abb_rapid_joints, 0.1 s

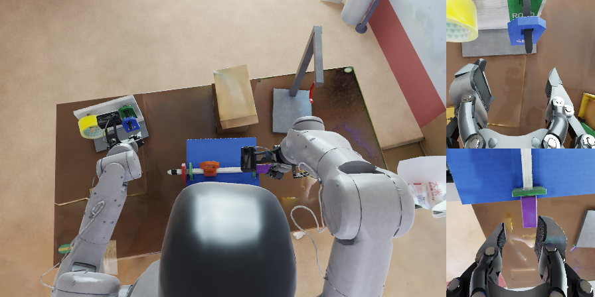R joints 57 -95 -85 -100 6 -39 -11, 406 -121 216, -2 28 -96, 100 7 0, 39. L joints 77 -67 -83 -112 76 35 -72, 481 340 161, 64 22 -74, 37 -93 4, 71. Camera 74 -3 1224, 35 2 -93, 10 -99 1
T_ROB_R: MoveAbsJ [57.2,-95.3,-84.6,-99.5,6.0,-38.5,-10.6], vmax, fine, tool0;
T_ROB_R: g_MoveTo 38.7;
T_ROB_L: MoveAbsJ [76.9,-67.1,-83.3,-112.5,75.6,35.1,-71.7], vmax, fine, tool0;
T_ROB_L: g_MoveTo 70.7;

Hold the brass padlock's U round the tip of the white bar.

T_ROB_R: MoveAbsJ [59.3,-95.4,-84.8,-102.9,11.3,-37.2,-9.6], vmax, fine, tool0;
T_ROB_R: g_MoveTo 40.0;
T_ROB_L: MoveAbsJ [80.6,-64.1,-89.6,-116.1,68.4,31.0,-75.9], vmax, fine, tool0;
T_ROB_L: g_MoveTo 71.9;
